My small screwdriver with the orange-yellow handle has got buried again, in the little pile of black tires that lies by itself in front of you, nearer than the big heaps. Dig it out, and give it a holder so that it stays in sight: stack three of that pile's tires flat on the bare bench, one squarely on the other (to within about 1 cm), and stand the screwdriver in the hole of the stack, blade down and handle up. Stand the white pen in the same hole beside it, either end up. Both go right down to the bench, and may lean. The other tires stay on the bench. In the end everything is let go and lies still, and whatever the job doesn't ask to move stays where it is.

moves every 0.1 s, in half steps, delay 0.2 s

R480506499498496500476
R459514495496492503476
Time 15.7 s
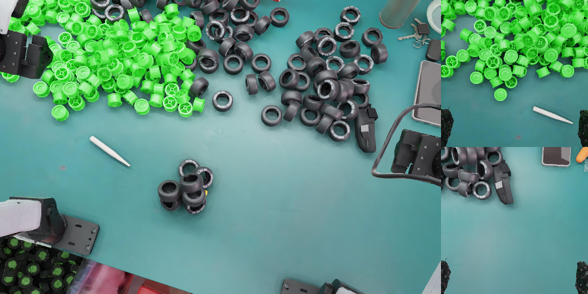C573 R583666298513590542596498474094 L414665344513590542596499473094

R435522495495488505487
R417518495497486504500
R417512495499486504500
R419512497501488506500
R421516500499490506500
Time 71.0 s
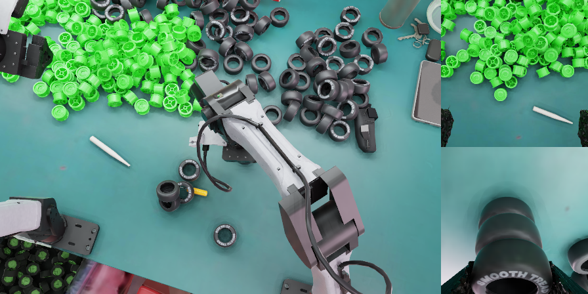C573 R515724318525597506510492599054 L414665344513590542596499473094

R501504492
R499502494
R499502492
R497476492
R493448493500500502500
R482428486503500510500
R474422475502500518500
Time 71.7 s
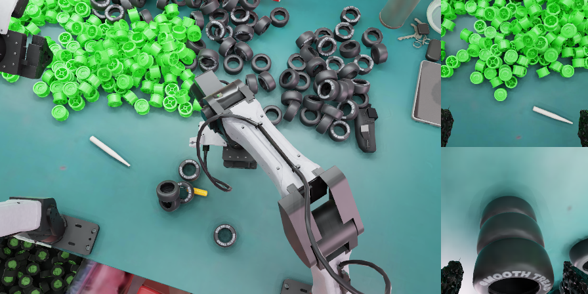C573 R515722318525597505510492599075 L414665344513590542596499473094

R464442456504502532500
R453454450508506547500
R442464441512506557500
R430476445512506563500
R419482454515506567460
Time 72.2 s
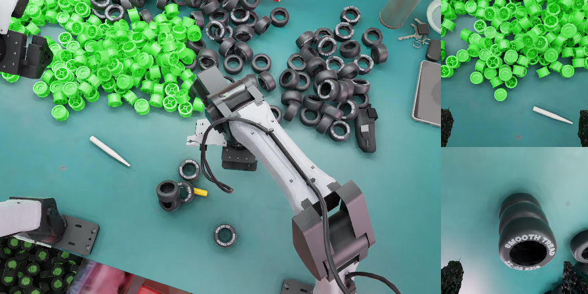C573 R513715313514599504512494599075 L414665344513590542596499473094

R414484457515506571460
R416482463515508571476
R417480469516508573500
R422480478516508573500
R427482483516508573500
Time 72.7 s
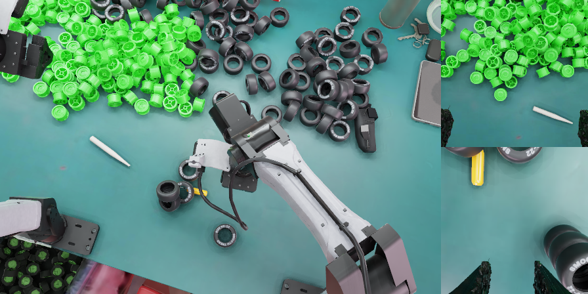C573 R506716300483598506518497598033 L414665344513590542596499473094

R425488480515508567500
R420490476514504563500
R428482487515502550500
R437488500516502544500
R447490513517502540500
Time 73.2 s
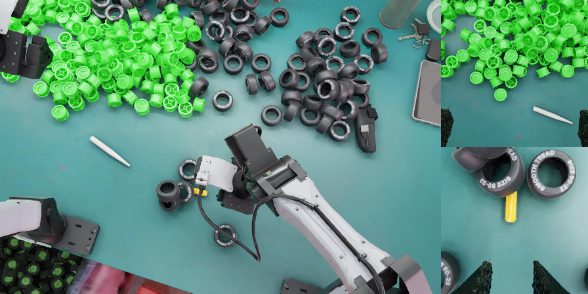C573 R499722292456589509524502597033 L414665344513590542596499473094

R459498513517504536500
R463490513517502534500
R464486517516502528500
R464484517513500524500
R468488514513500520500
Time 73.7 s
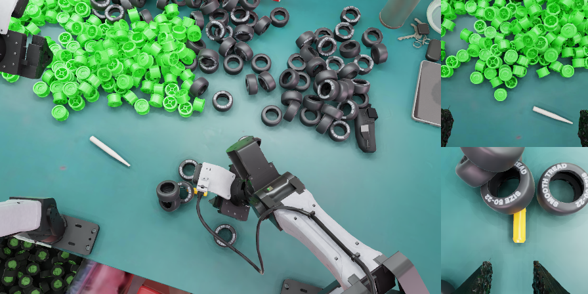C573 R495727292446583512526503596033 L414665344513590542596499473094

R473496510510498517500
R476506505506498513500
R476508505506500511500
R478502505506500511500
R480494503506498511500
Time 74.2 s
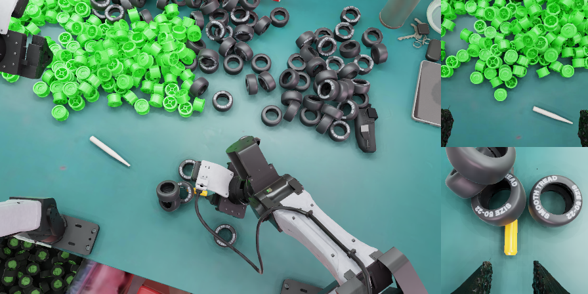C573 R493728294443581516527500596033 L414665344513590542596499473094

R480490503508498511500
R480490501508498511500
R480490501508498511500
R480490501506498511500
R482492498506498511500
R482492498506498511500
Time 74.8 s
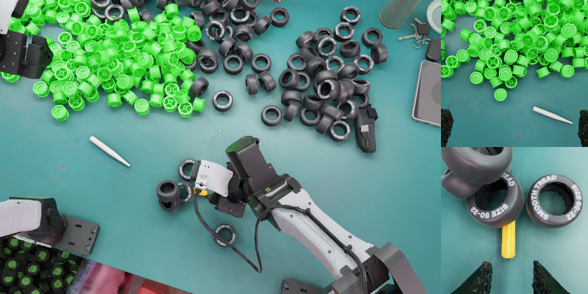C573 R493728294443580516527500596033 L414665344513590542596499473094

R482492498506498511500
R482492498506498511500
R482492498506498511500
R482490498505498509500
R482488500506498511500
R482488500505498509500
R482488500505498509500
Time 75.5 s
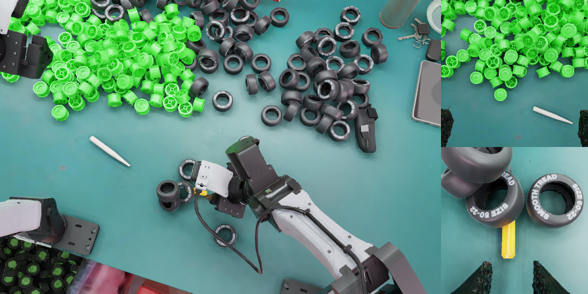C573 R493729294442580517527500596033 L414665344513590542596499473094

R484488500505498509500
R484488500505498509500
R484488500505498509500
R484488500505498509500
R484488500505498509500
R484488500503498510500
R488488502503498508500
R492488503503498506500
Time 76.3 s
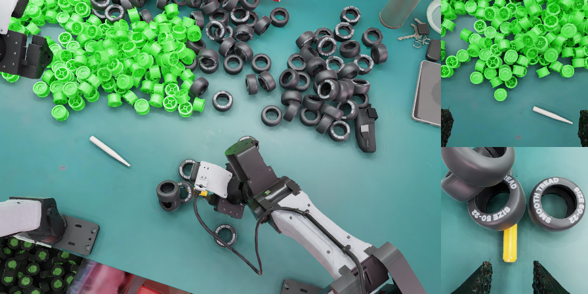C573 R492729294441579517527500596033 L414665344513590542596499473094

R496492503
R496492503
R496492503
R498494502
R492502503 L523518493487502494500
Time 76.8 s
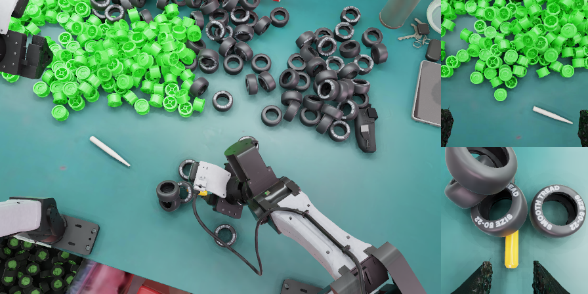C573 R491728294439578517526500596033 L414665344513590542596499473094

R488512502500500502500 L546536484476502489500
R488514500 L546538484474502489500
R490526501 L557546476468500486500
R492534503 L564552467463498483500
R493538507 L574558462459500479500
R493532505 L579560459457500478500
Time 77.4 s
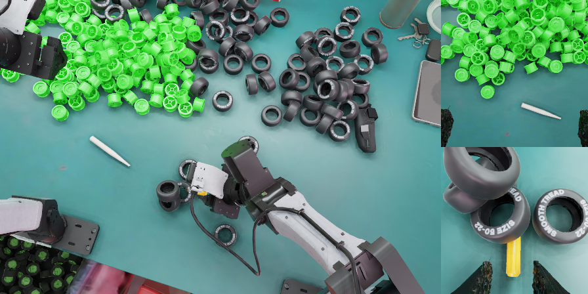C573 R489731294439577516526500597033 L422669343518592534595492471094

R493520507502502500500 L582558461457498478500
R493512509 L582552463459498477500
R495514507 L582550463461498477500
R499518506 L584550467460498475500
R499520504 L583546471465498476500
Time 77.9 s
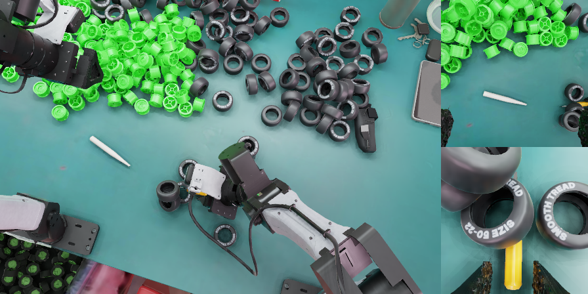C573 R488735294438577516526501597033 L435677338528595516593477472094

R501514504 L587544474464500474500
R502514502 L591542472462500475500
R506514499499502494500 L585538472464500474500
R506514499499502494500 L587540470462500475500
R506514499499502494500 L589540470462498475500
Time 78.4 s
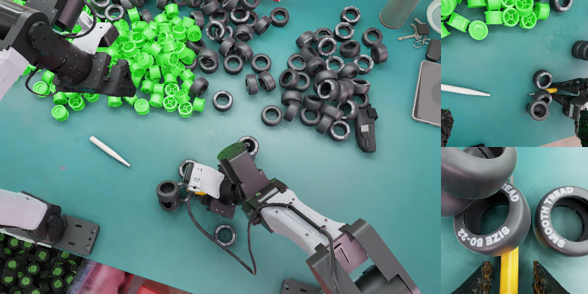C573 R487736295437576517526500597033 L450685333539592496589461477094

R506514499499502494500 L589540470461500477500
R508514499499502494474 L583536471463500479500
R508514499499502494474 L577532474465500480500
R527504494499502496488 L554522479474498483500
R545496490499500496495 L534512483480498489500
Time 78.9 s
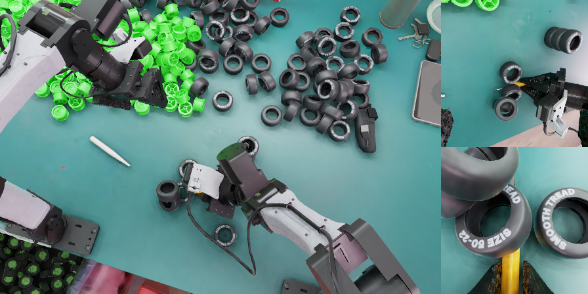C573 R487736295437576517526500597012 L466692328550584478583447485094

R560494484499500496495 L517508488485498492500
R570494481497500496494 L511506489487500496500
R568494479 L509508489490500497500
R562492478 L509508489490500497500
R559492476 L509508489490500497500
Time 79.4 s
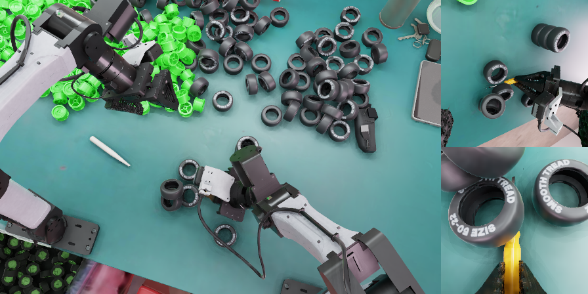C573 R494736294438576518528500596012 L469693328553581475581443488094

R559490476500494498490 L507508489490500497500
R539462487502494500490 L506508487490502497500
R520434495504492501490 L506508487490502497500
R506416501511490490490 L506508487490502497500
R506404511516488482490 L506508487490502497500
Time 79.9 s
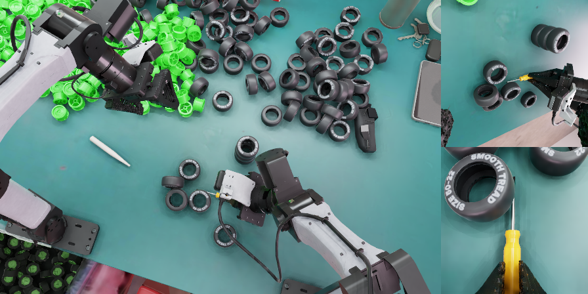C573 R504734290439578518528500596012 L469693328553581475581443488094

R512404515522486467490 L506510487490502497500
R521412509522484457490 L507510489490502499500
R531420504521484449490 L503508492492500499500
R539424505523486444490 L503506492494500499500
R543434506522486441490 L503504492
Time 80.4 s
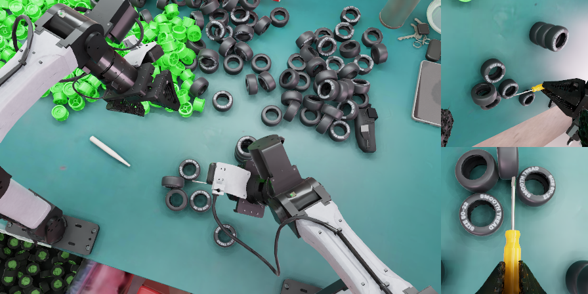C573 R502716295448582523519485597012 L470693327554580473581442490094

R543442508520486437490 L501504492
R546446510522486437490 L501502494
R546452512522486437490 L501502496
R553446517520488441490 L501502496
R554434527519488447490 L501502496
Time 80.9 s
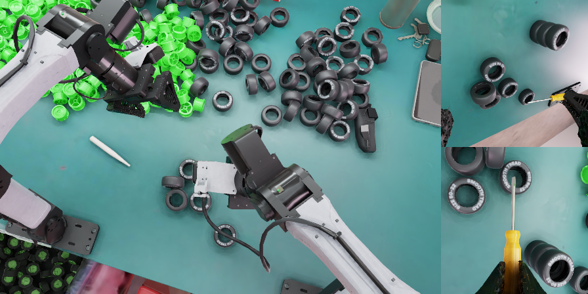C573 R503705297469590531505468595012 L470694327554580473581442490094

R555438537519490449490 L501502496
R553452537518488451490 L501502496
R550470528517486445490 L501502496
R545478520518482441490 L501502496
R541476521522480439490
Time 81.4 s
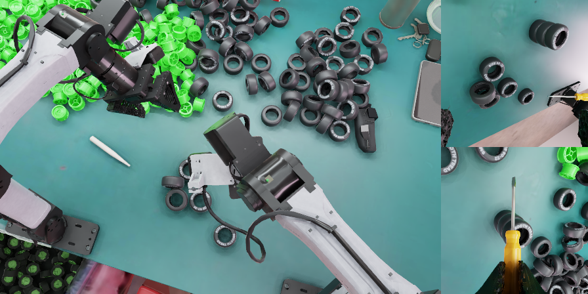C573 R508695304491591541488458590012 L470694326554579472580441491094

R539472523524482438490
R540466531526484438490
R539462533528484440490
R539462535528484440490
R537464537530484439490
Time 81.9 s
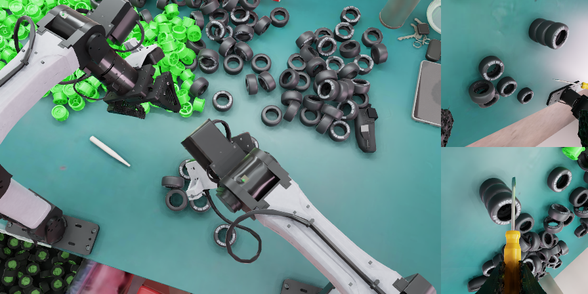C573 R511695307511586551466455583012 L470694326554579472580441491094

R535466536530484439490
R533470534530484439490
R532482530524486440490
R530490530521488443490
R526498525512492454490
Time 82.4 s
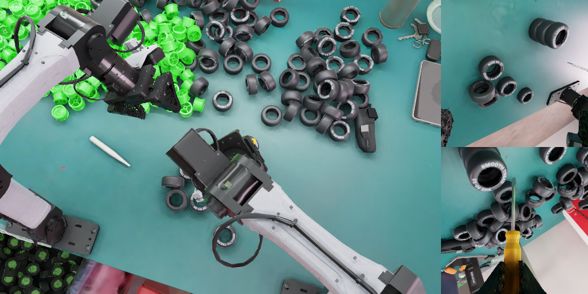C573 R513692311527572564444457571012 L470694326554579472580441491094

R521498519507496465490
R516498514504498473490
R516500512503500477490
R515502510501500478490
R515504510499500480490
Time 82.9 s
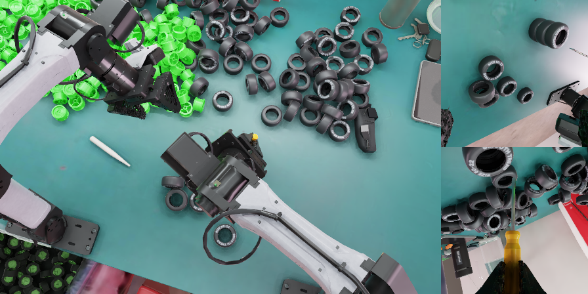C573 R515695314535564568434465567012 L470694326554579472580441491094

R515498508502500482490
R517492508502500484490
R517488508504500485490
R517488506504500485490
R519488506504500485490
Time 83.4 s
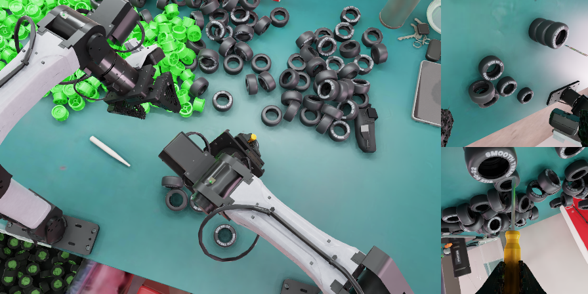C573 R514697315537565567433468567012 L470694326554579472580441491094

R519488506504502485490
R519488506502502484490
R519488506502502484490
R519488506502502484490
R519484506504500485490
R519482506504500485490
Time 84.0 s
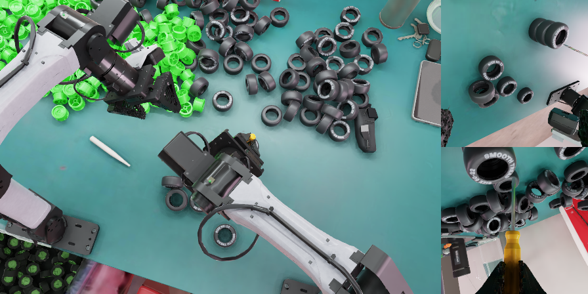C573 R514697315537565567433468567012 L470694326554579472580441491094

R519482506504502485490
R521482503504502485490
R521482503504502485490
R521482505504502485490
R521482505504502485490
R519482506504502485490
R519482506504502485490
R521482505504502485490
R519482506504502485490
R519482506504502485490
R519482506504502485490
R519482506504502485490
R519482506504502485490
R517484504504500487490
R514488502503500490490
R510490501501500494490
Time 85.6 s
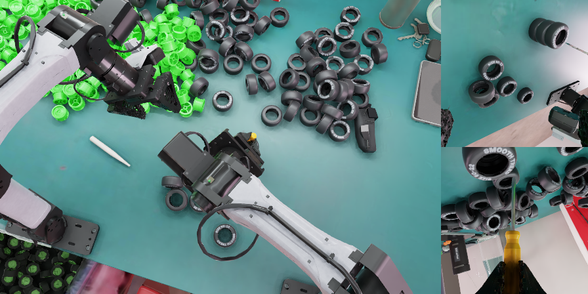C573 R515696315539562568432469567012 L470694326554579472580441491094

R508492501
R506494499
R506494499
R504500499497500496490
R502506500496500497490
R498512500494502497490
R498514502491502495490
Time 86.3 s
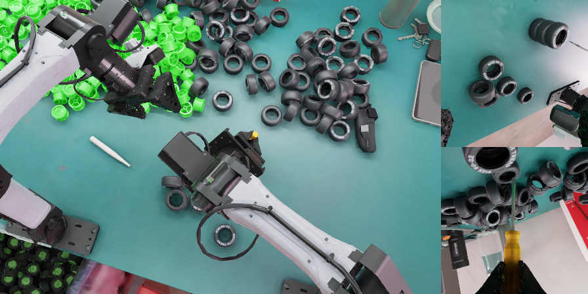C573 R515696316540561568432470566012 L470694326554579472580441491094

R498514502491500495490
R500512500494500497490
R501506496
R501504496
R502504498
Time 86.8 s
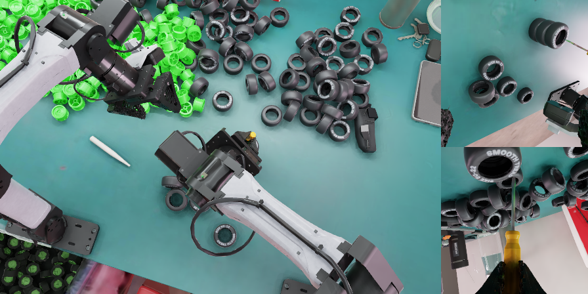C573 R515699316542562567431474567012 L470694326554579472580441491094

R502504498
R502504498
R501504496
R502502498
R501502496
R502502498
R501502496
R501502496
R501502496
R502502498
R502502498
R502502498
R501502496
R501502496
R499502496
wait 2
R500514498496500497490
R500526500493502493490
R500542500489502489490
R500550500486502488490
R502552500486502488490
